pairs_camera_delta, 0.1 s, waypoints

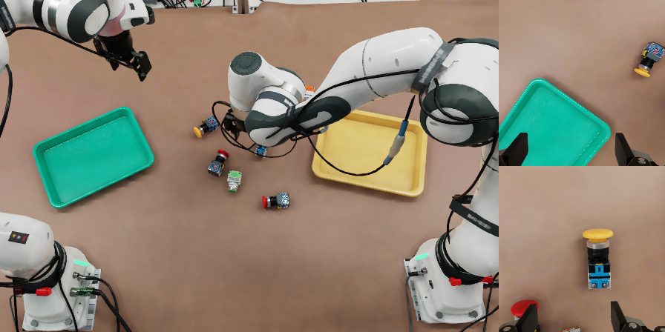R 0 -74 1221, 2 42 91, 93 33 -18, 73. L -322 -249 1113, 0 45 89, 90 39 -19, 83. Camera 1168, -2 -43 -90

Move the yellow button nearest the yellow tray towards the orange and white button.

R: position x=+36 y=-18 z=+3 rotation rx=-0.7 ry=+0.1 rz=+1.0 grip=+6 | L: position x=+43 y=+34 z=+38 rotation rx=-0.1 ry=+3.0 rz=+3.8 grip=+1
